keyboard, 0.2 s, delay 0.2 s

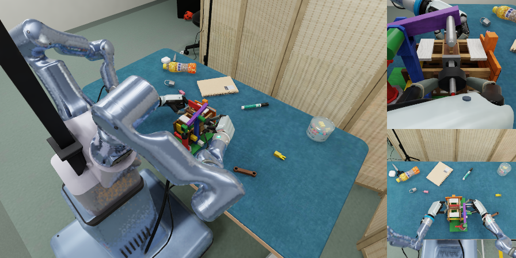R 67 679 663, -68 41 61, 67 -1 74, 40, tips -6 67 134, -4 129 142, -12 86 85, -30 85 81, -49 91 78. L -32 709 750, 65 50 -57, 66 0 76, 0, tips -8 84 129, -6 110 137, 5 86 86, 23 87 81, 41 93 79. Camera 780, 0 73 68, 100 0 0

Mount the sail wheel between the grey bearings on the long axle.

R> a7 w6 x40
